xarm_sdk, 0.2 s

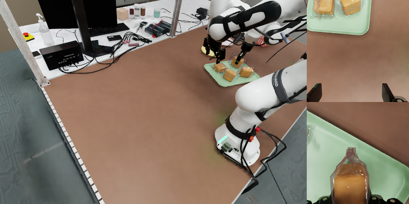R 348 -108 59, 4 -3 -100, 18 -98 4, 42. L 338 351 253, -7 -30 -95, -97 25 0, 89. Camera -44 1165 767, 47 -48 -75, -63 -77 10
right.set_servo_cartesian([347.6, -108.3, 59.0, 177.7, -2.2, 10.6])
right.set_gripper_position(400)
left.set_servo_cartesian([338.3, 350.6, 253.3, -179.8, -18.2, -104.3])
left.set_gripper_position(850)

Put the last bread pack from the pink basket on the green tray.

right.set_servo_cartesian([347.0, -104.3, 49.3, 177.8, -2.3, 10.8])
left.set_servo_cartesian([338.3, 350.5, 253.2, -179.8, -18.2, -104.3])
